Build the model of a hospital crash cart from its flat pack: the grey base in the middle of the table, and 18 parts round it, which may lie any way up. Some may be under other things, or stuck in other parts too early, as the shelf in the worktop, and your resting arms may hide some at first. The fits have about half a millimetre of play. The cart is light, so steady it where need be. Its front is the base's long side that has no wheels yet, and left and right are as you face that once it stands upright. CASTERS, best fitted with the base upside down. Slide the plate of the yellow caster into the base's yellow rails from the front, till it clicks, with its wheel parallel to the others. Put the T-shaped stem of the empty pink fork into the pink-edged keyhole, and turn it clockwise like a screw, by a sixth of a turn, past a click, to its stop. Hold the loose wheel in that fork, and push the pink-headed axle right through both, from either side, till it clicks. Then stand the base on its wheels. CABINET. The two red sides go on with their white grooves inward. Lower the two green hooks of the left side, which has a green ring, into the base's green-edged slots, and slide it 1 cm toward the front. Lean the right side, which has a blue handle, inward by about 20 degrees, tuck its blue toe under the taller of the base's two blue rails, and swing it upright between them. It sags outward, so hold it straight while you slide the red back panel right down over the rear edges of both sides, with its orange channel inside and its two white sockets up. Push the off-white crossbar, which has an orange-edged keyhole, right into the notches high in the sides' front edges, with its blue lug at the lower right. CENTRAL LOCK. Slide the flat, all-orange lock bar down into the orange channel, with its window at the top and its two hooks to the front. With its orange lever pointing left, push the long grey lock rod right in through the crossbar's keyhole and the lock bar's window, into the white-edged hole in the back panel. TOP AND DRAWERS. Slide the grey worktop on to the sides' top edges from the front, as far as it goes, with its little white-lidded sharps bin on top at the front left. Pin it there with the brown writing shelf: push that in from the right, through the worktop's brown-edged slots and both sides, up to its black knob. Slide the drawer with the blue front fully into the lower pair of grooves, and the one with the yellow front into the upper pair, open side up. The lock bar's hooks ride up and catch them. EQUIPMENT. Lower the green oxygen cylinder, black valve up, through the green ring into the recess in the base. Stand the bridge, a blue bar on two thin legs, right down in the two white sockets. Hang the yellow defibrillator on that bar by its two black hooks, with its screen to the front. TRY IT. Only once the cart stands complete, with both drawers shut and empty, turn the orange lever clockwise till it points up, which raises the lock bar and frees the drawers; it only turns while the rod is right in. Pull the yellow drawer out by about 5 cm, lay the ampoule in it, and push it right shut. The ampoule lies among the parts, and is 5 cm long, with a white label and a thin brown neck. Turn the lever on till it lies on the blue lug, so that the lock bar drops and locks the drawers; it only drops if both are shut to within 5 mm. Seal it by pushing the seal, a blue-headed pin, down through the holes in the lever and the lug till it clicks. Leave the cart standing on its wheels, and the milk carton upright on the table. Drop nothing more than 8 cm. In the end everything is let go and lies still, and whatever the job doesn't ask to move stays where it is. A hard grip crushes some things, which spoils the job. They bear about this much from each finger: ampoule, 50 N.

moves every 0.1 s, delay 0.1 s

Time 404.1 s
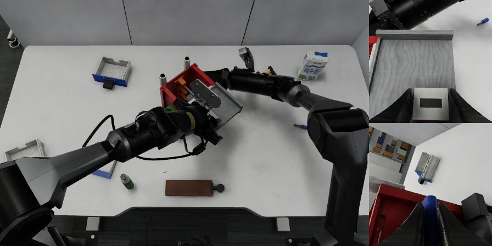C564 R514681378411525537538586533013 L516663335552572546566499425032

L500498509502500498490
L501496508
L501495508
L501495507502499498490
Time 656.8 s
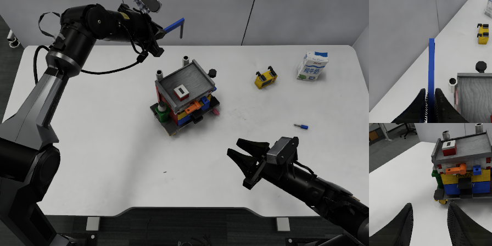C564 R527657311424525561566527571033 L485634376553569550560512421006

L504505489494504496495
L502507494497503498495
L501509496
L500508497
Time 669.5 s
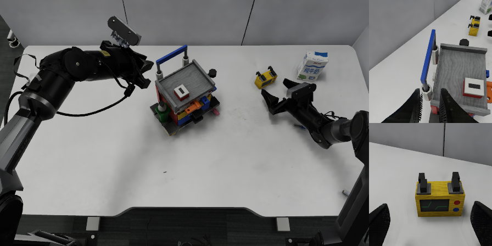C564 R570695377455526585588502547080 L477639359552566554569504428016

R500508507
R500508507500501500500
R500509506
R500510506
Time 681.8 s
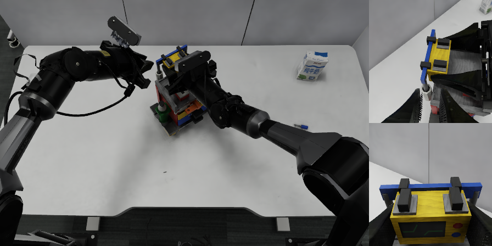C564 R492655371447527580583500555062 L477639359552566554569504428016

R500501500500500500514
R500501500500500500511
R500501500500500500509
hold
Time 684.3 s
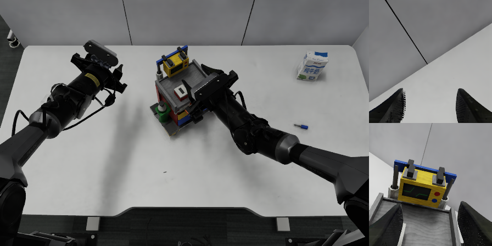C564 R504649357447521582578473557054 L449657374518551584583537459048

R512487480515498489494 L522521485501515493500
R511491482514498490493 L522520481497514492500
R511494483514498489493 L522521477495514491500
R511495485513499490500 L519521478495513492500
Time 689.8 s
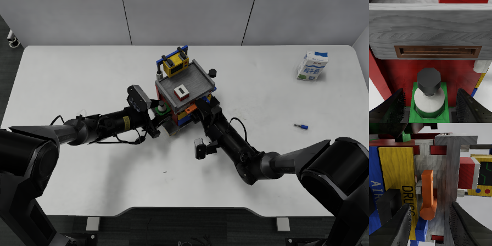C564 R508674348445514582492401512037 L485685352572549549556500417048

R500502499
R500501500499500500473 L500500500500500500460
R500501500500500501473 L500500500500500500460
R500500500500500501486 L500500500500500500466
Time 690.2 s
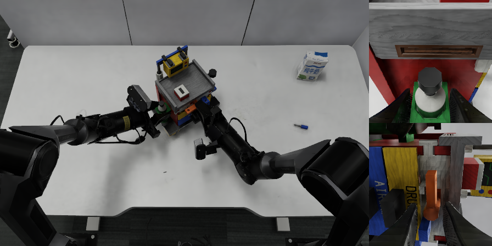C564 R508675348445515582491401513020 L485686352572549549556500417034

L500500500500500500469
L500500500500500500469
L500500500500500500469
R500500500500500500506
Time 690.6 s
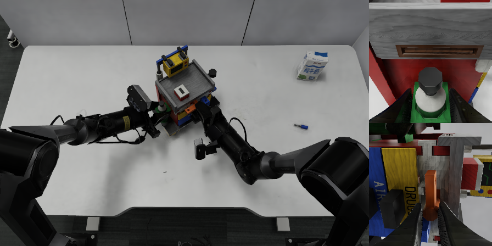C564 R508674348445515582491401513015 L485686352572549549556500417032

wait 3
R500500500499500500500
R499500500
R499501500495501504500
R499501500492501509500
R499501500489502512500
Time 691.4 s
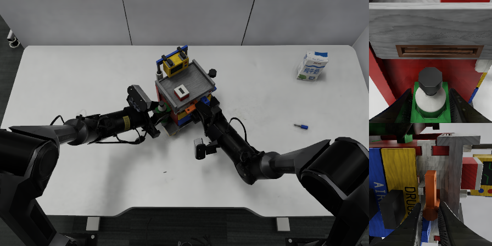C564 R508674348445515582494401514015 L485686352572549549556500417032

R499500500488502514500
R500501500487503516500
R500501500486503518500
R499500500485504519500
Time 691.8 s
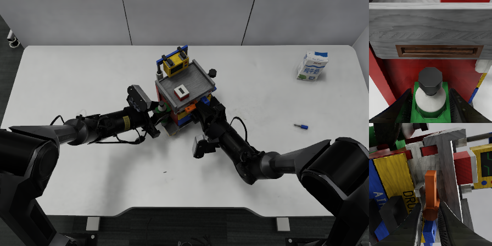C564 R508675348445516582510404525015 L485686352572549549556500417032

R499500500485504520500
R499500500484504520500
R499500500484503520500
R499501500484503520500
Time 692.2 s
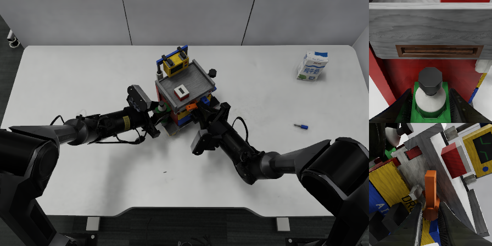C564 R508675348445516582532413538015 L485686352572549549556500417032

R499501500484504520500
R499500500485504520500
R499500500485503520500
R499500500485503520500
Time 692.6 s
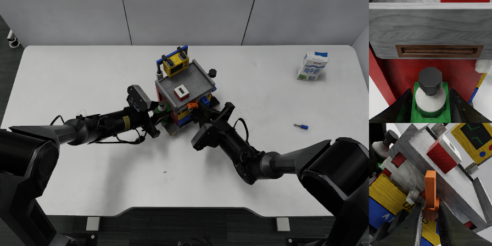C564 R508675348445516582551429548015 L485686352572549549556500417032

R499500500485504520500
R499500500485504520500
R499500500485503520500
R499500500485503520500
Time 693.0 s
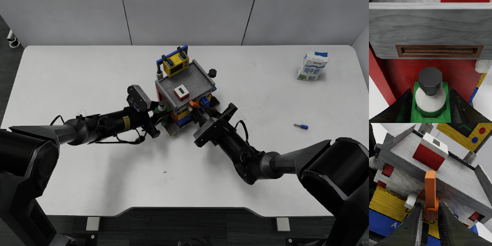C564 R508675348445516582566448554014 L485686352572549549556500417032

R499500500485504520500
R499500500485504520500
R499500500485503520500
R499500500485503520500
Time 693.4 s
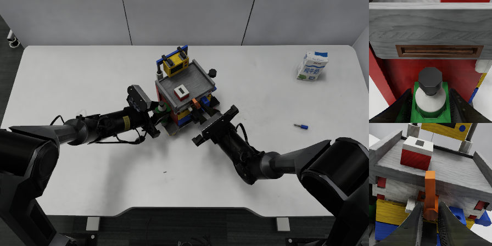C564 R508675348445516582578476557014 L485686352572549549556500417032

R499500500485504520500
R499500500490502513500
R499500500494501507500
R499500500497501502500
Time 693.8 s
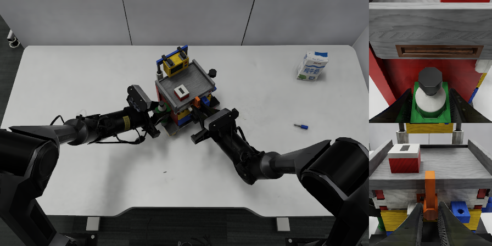C564 R507675348445516582583500556014 L485686352572549549556500417032

hold
hold
R499500500499500499514
R499500500500500499509
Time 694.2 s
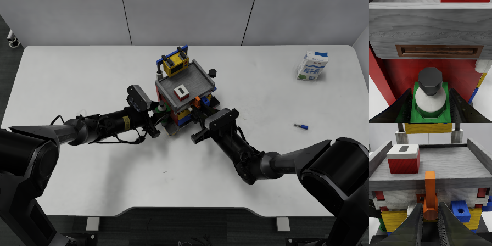C564 R507675348445516582583501556016 L485686352572549549556500417032

hold
R500496500
R499496500
R499496500
R499496500
R500496500
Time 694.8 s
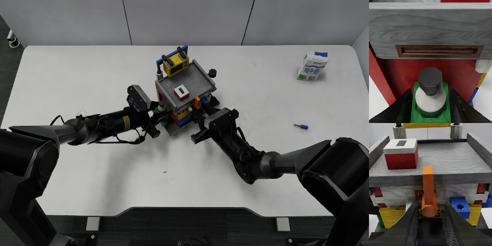C564 R508676348445518582583501555023 L484686352572549549556500417032

R500497500
R500498500
hold
hold
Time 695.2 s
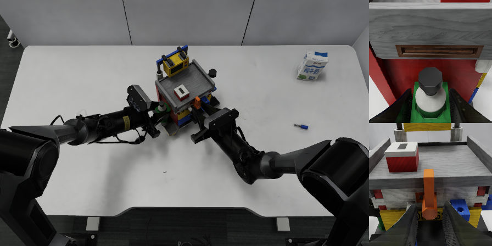C564 R508675348445517582583501555023 L484686352572549549556500417032

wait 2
R506499492499500500500
R511498485498500499500
R511500486
R509505490495501496500
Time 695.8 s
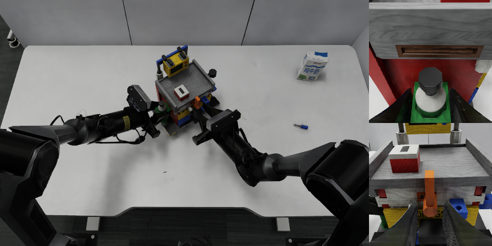C564 R509674346445517582583501556023 L484686352572549549556500417032

R508509494492501493500
R508512495488501490508
R507516494485501489508
R506516493483500488513
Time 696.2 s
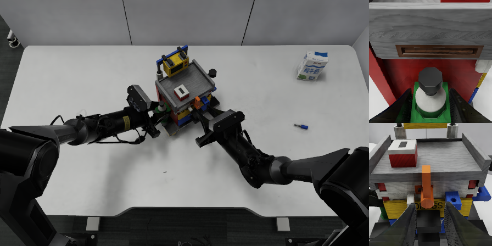C564 R511674344447525581584500555028 L484686352572549549556500417032

R505514492483500489510
R502513495486499491511
R499512498490499494506
R497511501493499496500
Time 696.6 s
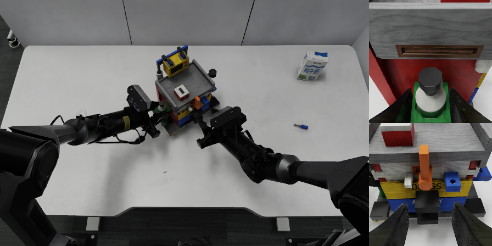C564 R513677342451542576584500554042 L484686352572549549556500417032

R497510503494499497500
R497511504494500497500
R498513503495500497500
R500512502496500497500
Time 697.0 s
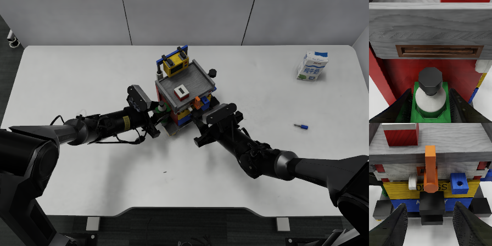C564 R511678343450546574583501556044 L484686352572549549556500417032

R501510501497500498500
R502509500497500498500
R502508500497500498500
R503508500497501498500
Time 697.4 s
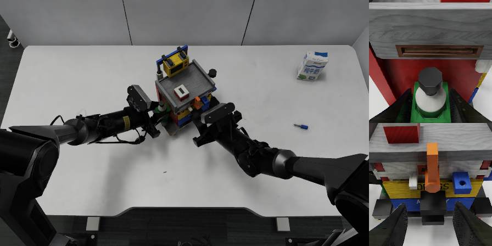C564 R510679343451548573583500556044 L484686352572549549556500417032

R503508500497501498500
R503507501
R502504501
R501502501
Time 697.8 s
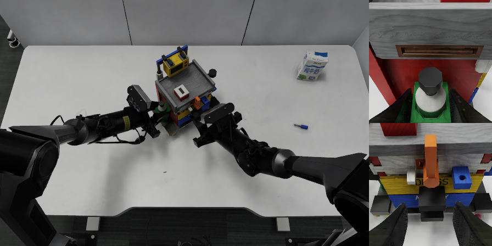C564 R510681343452550572583501555044 L484686352572549549556500417032

hold
hold
R498503503
R496505506
R496505507
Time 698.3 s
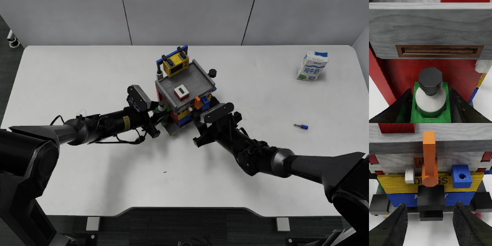C564 R510682344452551572583501555044 L484686352572549549556500417032

R495504507
R495502507
R495501506
R495501506
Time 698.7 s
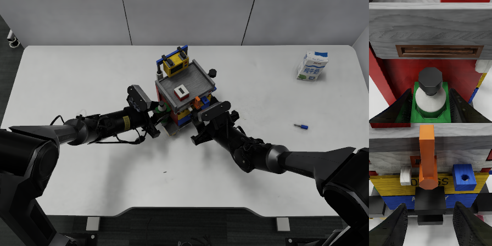C564 R509684346453552571583500555044 L484686352572549549556500417032

R495501506
R496500505
R497499504
R498497502
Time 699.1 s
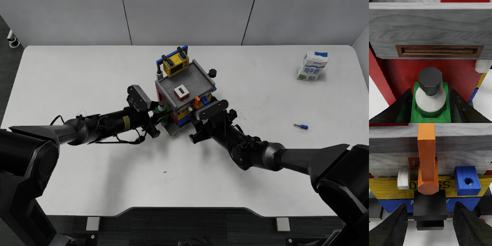C564 R508685347453552571583500555044 L484686352572549549556500417032

R498497501
R498497501
R498496501
R498497501
R499498501501499501460
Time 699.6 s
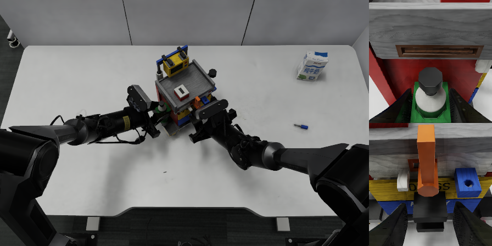C564 R508685348453551571583500555044 L484686352572549549556500417032

R499498500501500501460
R500499500500500500470
R500500500500500500471
R500500500500500500471
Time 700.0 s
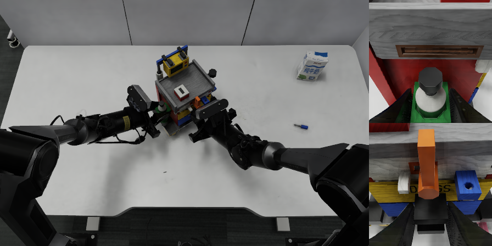C564 R508685348452551571583501555030 L484686352572549549556500417032

R500500500500500500472
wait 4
R502500497
R503500495
R504500493
R505500491
R506500490
R506500490
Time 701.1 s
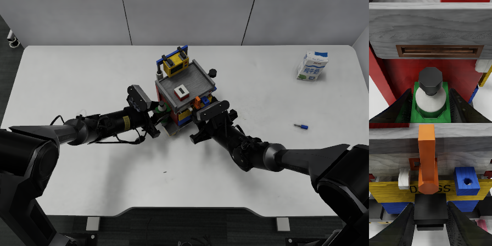C564 R509685347452550572583500555030 L485686352572549549556500417032

R506500490
R506500490
R506500490
R506500490
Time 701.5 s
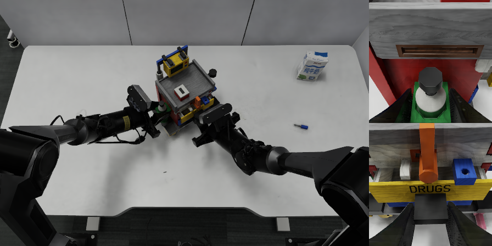C564 R510685345452550572583500555030 L485686352572549549556500417032

R507500490
R506500490
R506500490
R506500490
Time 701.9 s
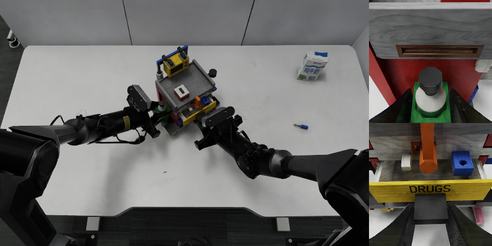C564 R512685343452550572583500555030 L485686352572549549556500417032

R506500490
R507500490
R507500490
R506500490
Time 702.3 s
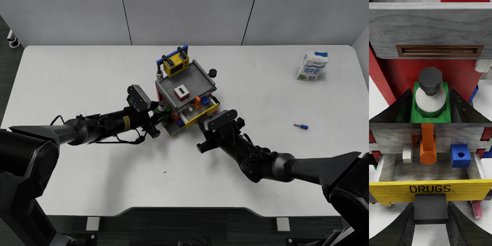C564 R513685340452550572583500556030 L485686352572549549556500417032

R506500490
R507500490
R506500490
R504500493
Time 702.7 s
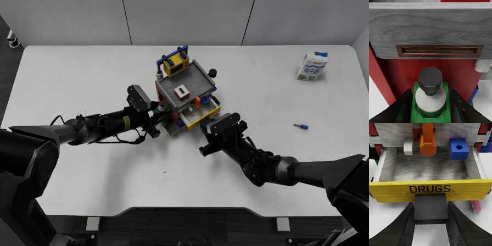C564 R515685338452550572583500556030 L485686352572549549556500417032

R503499495
R502499496
R502500496
R502499496
R502499496
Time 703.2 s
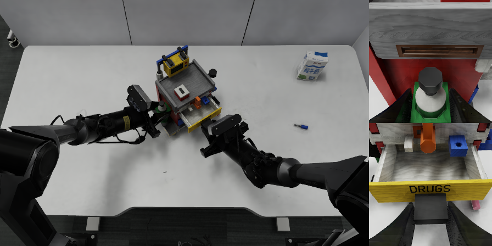C564 R515685338452550572583500556030 L485686352572549549556500417032

R501499497
hold
hold
hold
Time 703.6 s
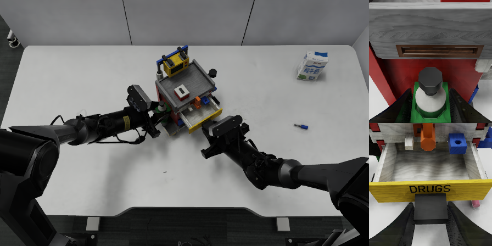C564 R515685337452551572583500555030 L485686352572549549556500417032

hold
R500500500501499500514
R500500500501499500511
R500500501500500500509
hold
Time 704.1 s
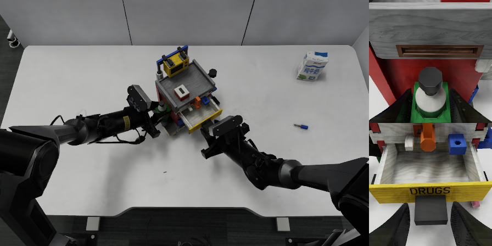C564 R516685337452550572583500555040 L485686352572549549556500417032

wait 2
R507496493
R513491486500500498500
R527496490499501493500
R537504499498502487500
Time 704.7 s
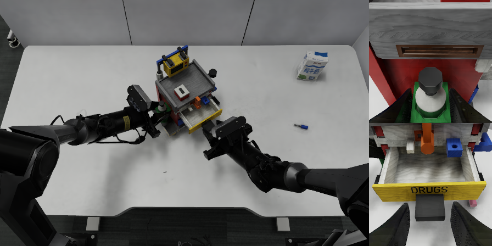C564 R517682335452549572583500556040 L485686352572549549556500417032

R530508502497502489500
R532511506497502488495
R536513509496502486495
R535513509496502486500
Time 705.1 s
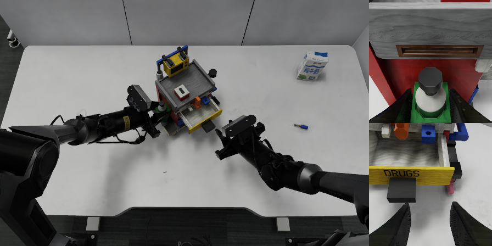C564 R527683336459556572584491554037 L485686352572549549556500417032

R536513508495501485493
R538512508495500485493
R543511509495501484500
R544510507494500484500
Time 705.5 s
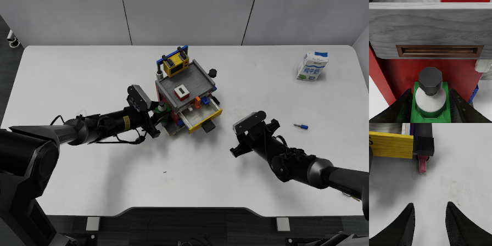C564 R540687338470565570582481553029 L485686352572549549556500417032

R544509505493499484500
R545509503493500485500
R533506502495499490500
R533506499494499490500
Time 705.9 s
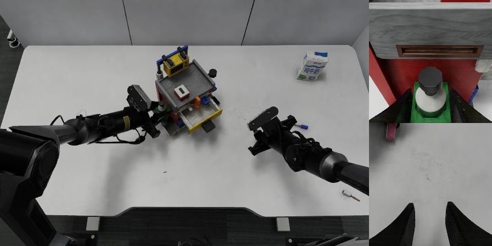C564 R554690339481574565578471555029 L485686352572549549556500417032

R536505497492500490500
R543506495491500488500
R533505495493499491500
R533505492492498491500
